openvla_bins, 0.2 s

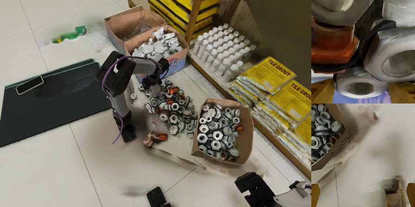R 294 268 390, 41 22 88, 47 78 -42, 93. L -31 -114 903, -14 21 97, -90 37 -21, 53. Camera 784, 1 -47 -89

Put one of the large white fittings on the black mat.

128 128 128 128 128 128 255 128 128 128 128 128 129 131
